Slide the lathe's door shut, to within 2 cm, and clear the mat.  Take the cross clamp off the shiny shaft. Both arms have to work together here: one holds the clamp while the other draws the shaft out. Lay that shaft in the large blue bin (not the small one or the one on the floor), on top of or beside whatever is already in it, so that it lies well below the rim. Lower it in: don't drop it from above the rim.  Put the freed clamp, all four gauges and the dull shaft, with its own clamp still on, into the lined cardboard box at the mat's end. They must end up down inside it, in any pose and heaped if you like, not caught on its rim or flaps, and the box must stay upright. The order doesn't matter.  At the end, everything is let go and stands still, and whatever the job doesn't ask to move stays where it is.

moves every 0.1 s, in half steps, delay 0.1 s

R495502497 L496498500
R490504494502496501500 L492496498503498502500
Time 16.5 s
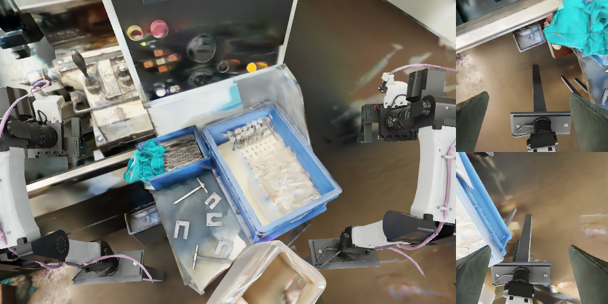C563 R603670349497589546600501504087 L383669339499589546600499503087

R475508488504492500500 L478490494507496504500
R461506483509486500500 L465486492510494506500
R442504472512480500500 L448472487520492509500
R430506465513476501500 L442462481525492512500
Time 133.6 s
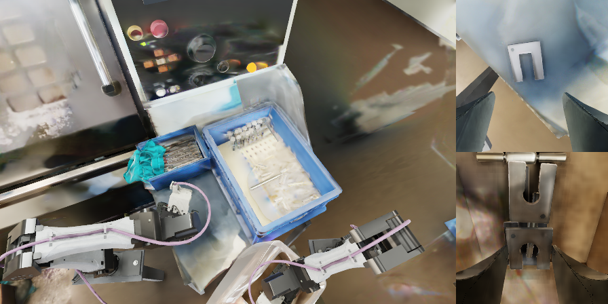C563 R545761257483597483430501571048 L456722296509589544597502476073

R490490501 L496506528505482498500
R491490500 L494506527506482501500
R491490500 L494506527506482501500
R493492501 L494504524506484501500
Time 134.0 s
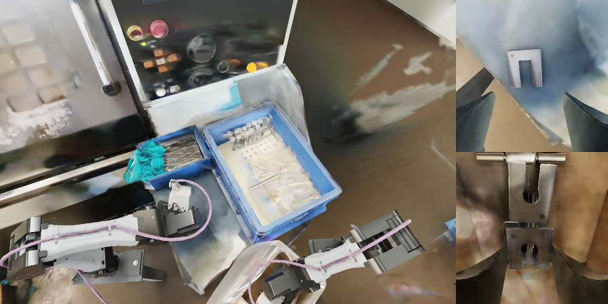C563 R545760256483597482430500571048 L456724298506589545598502482073

R496496500 L494500522505488498500
R497498501500500500516 L496496519505490498500
R500498500500500500516 L493496517504492500500
R500498500500500500514 L492498514504492500500
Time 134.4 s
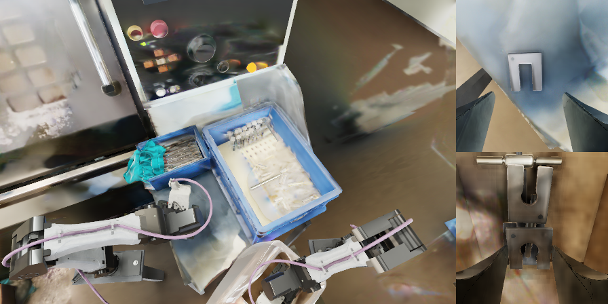C563 R544760256481597482430499571055 L456725299506589545599502485073

L494496515506492501500
L493498512504494500500
L495498509
L497498505
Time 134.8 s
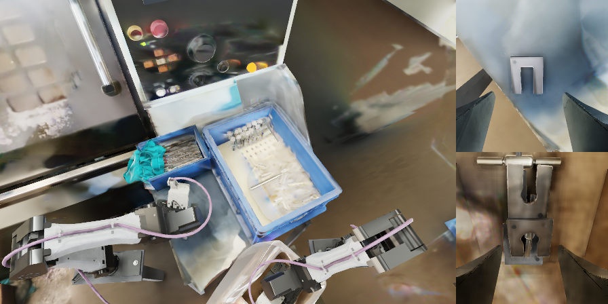C563 R544759256481597482430499571062 L456724301504588547599502487073

hold
hold
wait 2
R497496498 L498508499
R494490499 L498516499
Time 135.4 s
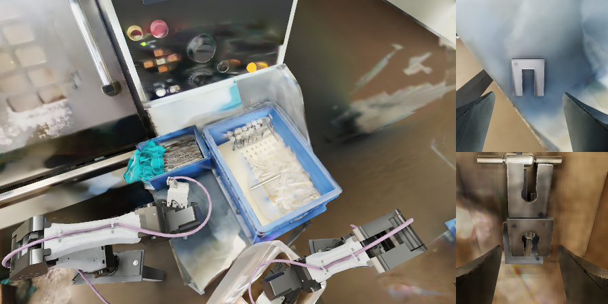C563 R544759256481597482430500571062 L456724301504588548599502488073

R487476495 L495538497
R474460490496500507500 L496554495
R462440486493500517500 L492566493499502502500
R462426486491500520500 L492572493
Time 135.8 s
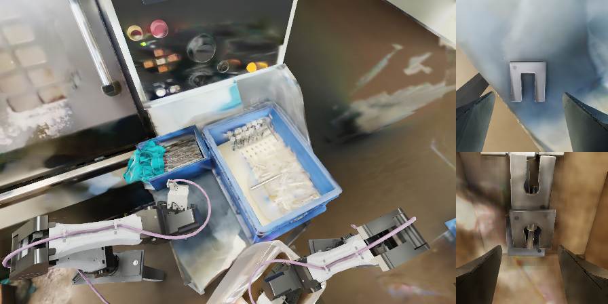C563 R545756257483597483430500571062 L455730301505588548599501488073

R464416487490500522500 L494562494
R462410486490502522500 L494550494
R466426488492502518500 L497532496
R470424492492506518500 L500522496
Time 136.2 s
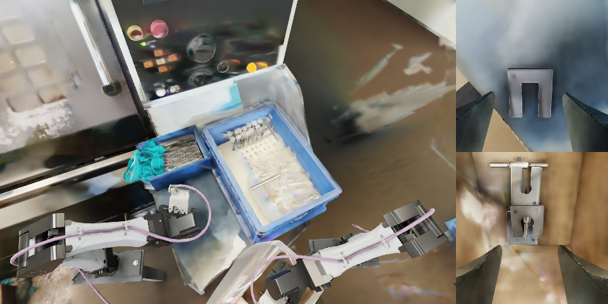C563 R541744255474594479430496572062 L454740301504588548599501488073

R477420496493510517500 L500516496
R476422498493512517500 L502514497
R477418503493522517500 L500510496
R489416515493532512500 L502508497
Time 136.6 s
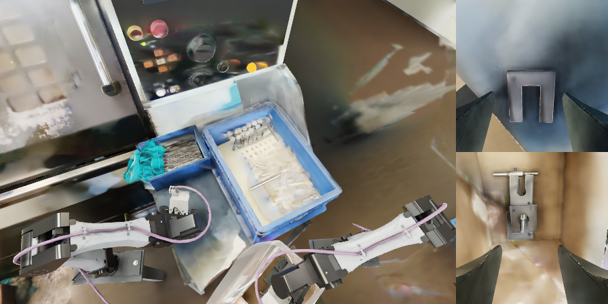C563 R540732255467592477433494574062 L454742301504588548599502488073

R491430516494532510500 L502506497
R488426521494538510500 L502506497
R498426529496544507500 L502506497
R501418539496548507500 L502506497
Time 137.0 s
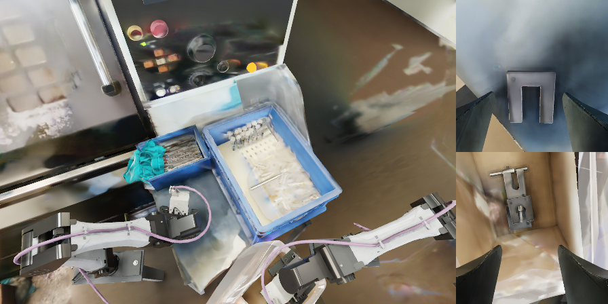C563 R541722259461591482445493583062 L454742301504588548599502488073

R497414542494550510500 L500506496
R492432535494540510500 L499506497
R495438538495536509500 L497506496
R501438547496536507500 L497504498
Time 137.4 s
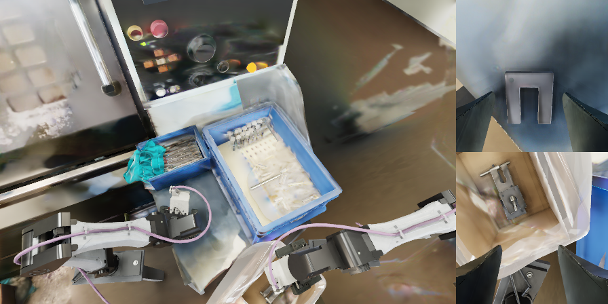C563 R543710265456589490465493594062 L454742301505588548599501488073

R499434550497534510500 L497504498
R498432552496532511500 L497504498
R500434557496532511500 L497504498
R503434561496530511500 L497504498
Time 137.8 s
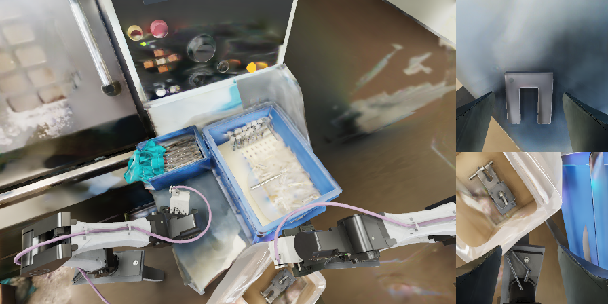C563 R545701274454589498484494599062 L454742301505588548599501488073

R505434560496528511500 L497504498498502503460
R506434558496526511500 L497504498498502503460
R506438554496522511500 L493504496500502504460
R507442550496520511500 L493504496498502503460
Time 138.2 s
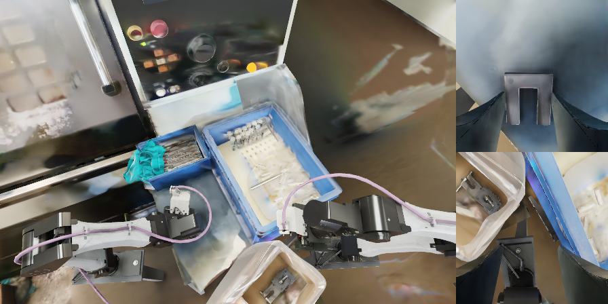C563 R548692286451587508506494600062 L455742301506587548599500488049

R506450542496516511500 L493504496498502503460
R503456536497514510500 L493504496498502503460
R501464528496508507500 L493504496
R499470522496506507500 L493504496
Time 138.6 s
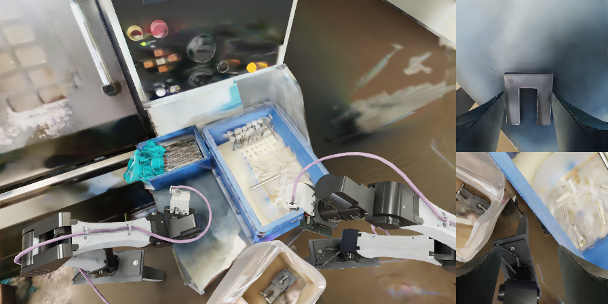C563 R551685294449585514521496598062 L455742301505587548599500488050

R497476517496504507500 L495504497
R495480513497504505500 L495504497
R494482510497502505500 L495504497
R494482510497502505500 L495504497
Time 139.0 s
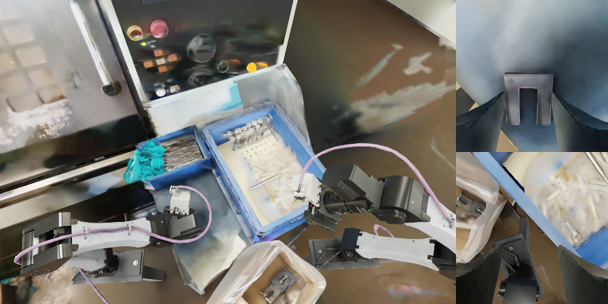C563 R553681298447583517527497596062 L455742301505587548599500488050

R493486508 L495504497
R493484508498500503500 L495504497
R494484510498502503500 L495504497
R492486509 L495504497
